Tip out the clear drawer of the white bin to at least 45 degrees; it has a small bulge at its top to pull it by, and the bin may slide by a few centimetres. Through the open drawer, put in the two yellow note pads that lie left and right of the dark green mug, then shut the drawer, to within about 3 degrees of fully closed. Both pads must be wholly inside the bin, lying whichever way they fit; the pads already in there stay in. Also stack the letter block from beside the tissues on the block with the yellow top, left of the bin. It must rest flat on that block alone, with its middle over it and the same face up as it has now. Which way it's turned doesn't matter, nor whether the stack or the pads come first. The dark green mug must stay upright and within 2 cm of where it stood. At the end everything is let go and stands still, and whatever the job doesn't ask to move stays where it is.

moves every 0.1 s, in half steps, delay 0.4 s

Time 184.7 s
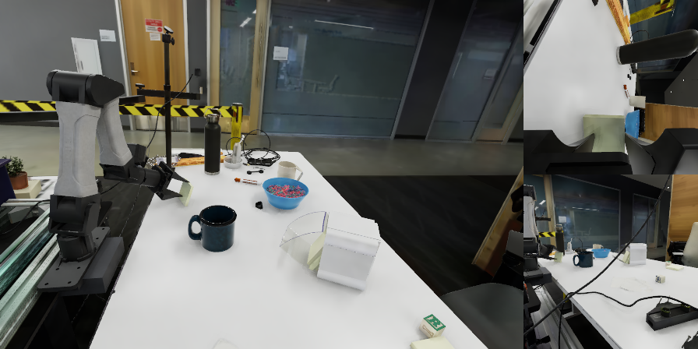C523 R439607457559543569538411523053

R488480481479504521507
R494490487484504515505
R497504482484502509500
R501514475487502504500
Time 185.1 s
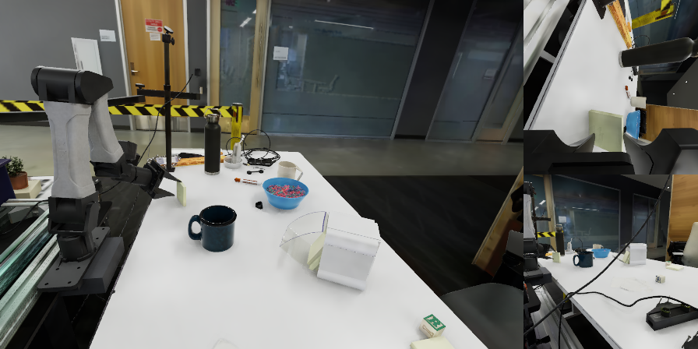C523 R433604454555549568543414527054

R503512476488502502500
R503504482494502502500
R504502486
R503498491
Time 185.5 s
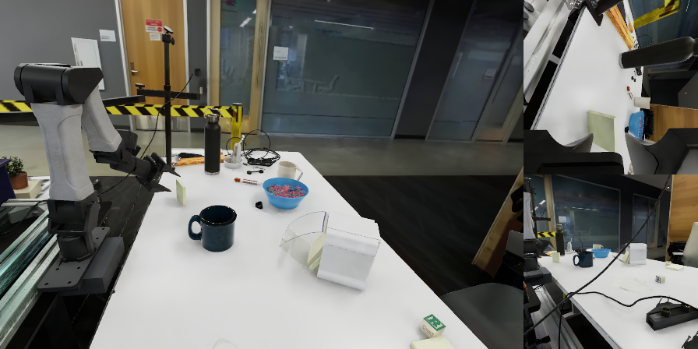C523 R431602455553554566548417530059

R502496493
R502500493
R502502493
R502506493
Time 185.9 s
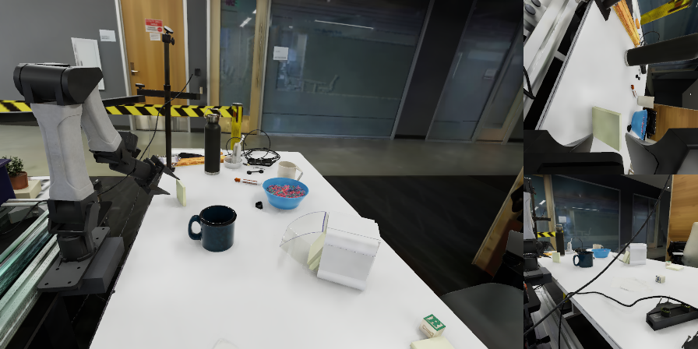C523 R431603453552557563549419533059

R501504498
R502500499
hold
hold
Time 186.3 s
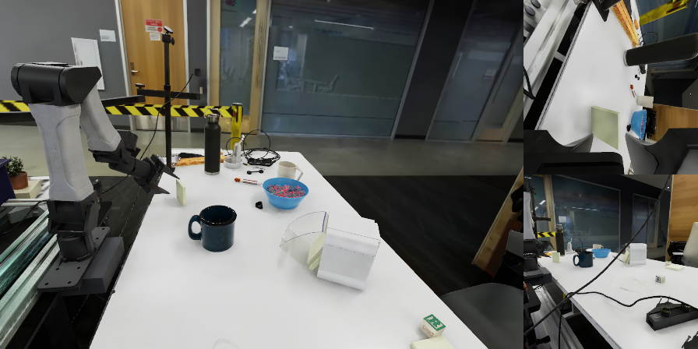C523 R431603452552557563549419533059

R506500507491500513500
R510502514483498526500
R514502519477498536500
R507502523480498539500
R498512513481494535500
R492524502477494534500
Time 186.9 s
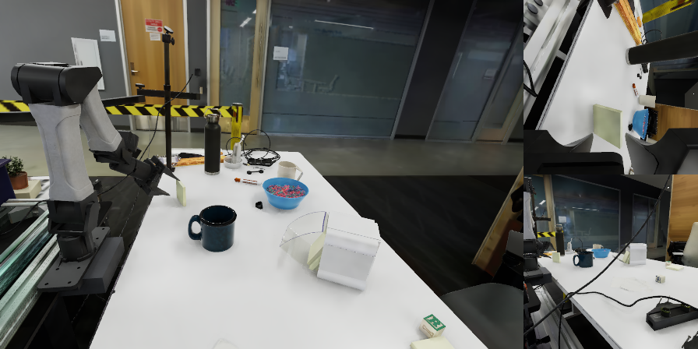C523 R432604452551560561551421535059

R491530498473494535500
R492530502474496533500
R492528502473496535500
R489530499472494538500
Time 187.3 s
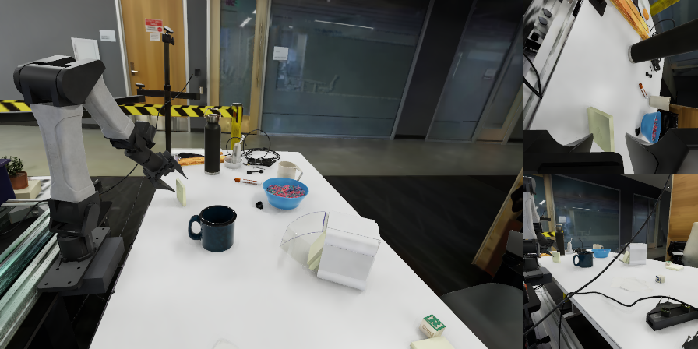C523 R436603455541572556564433539059

R488526495474496533491
R488520495481496527491
R486518494486496517460
R486516496489496512460
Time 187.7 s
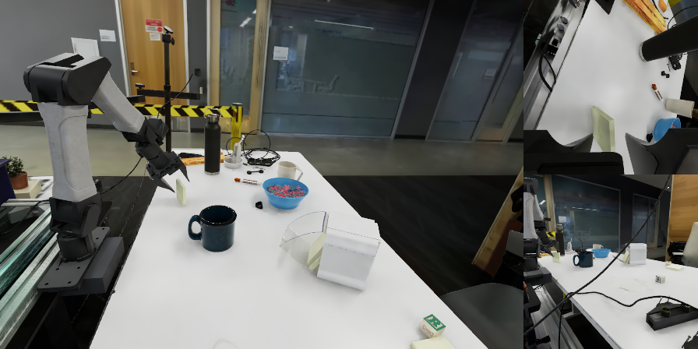C523 R437605456526584547574451546059

R492512500493498506462
R495508506495498504483
R500508506496498501492
R500506506498498501492
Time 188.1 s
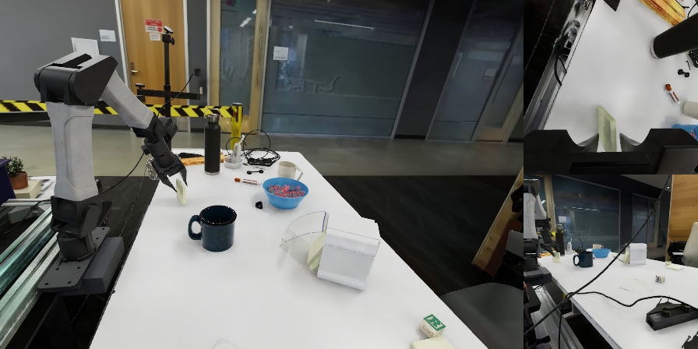C523 R436606455518589541578462549016

R499506504500498500492
R499506502
R499506502
R499504502
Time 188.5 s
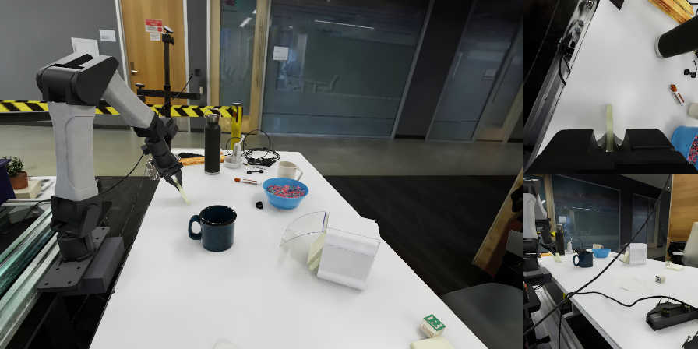C523 R436607455516590540578464550008

R499504502
R499504502
R499504502
R499504502
R499504502
R506466498501510498492
R513428494500520494492
R537394476502528491492
R559368461504534486492
R584370433506538484492
R601382413503540482492
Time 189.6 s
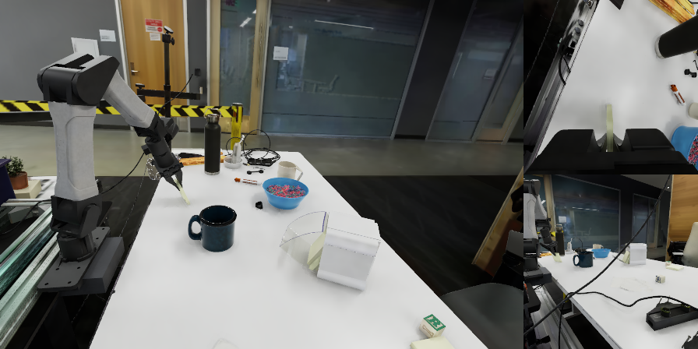C523 R436606455516591539579465550008

R595412413499534484492
R582436419495528485492
R571446431498520486492
R550452452498512488492
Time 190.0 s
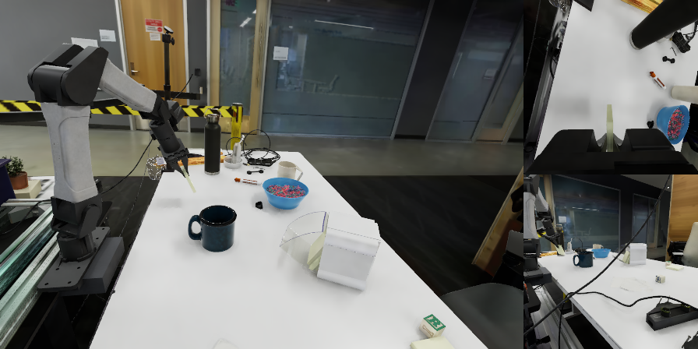C523 R445591451525589538585461536008

R555448454502512485492
R563444454504514484492
R574444447505516482492
R562446456506512484492
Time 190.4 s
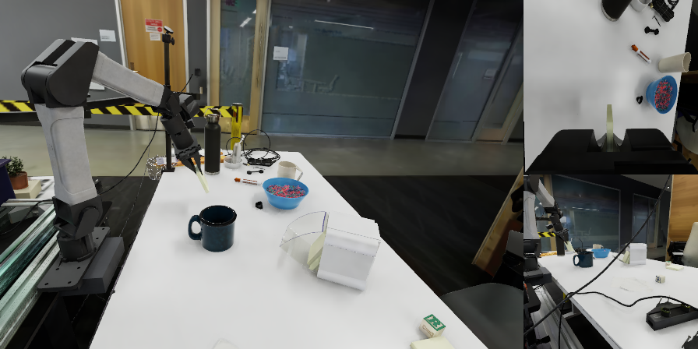C523 R458585440533589531588459523008

R560448457505512482492
R565450458505512482492
R575448451504514480492
R566450462505512482492
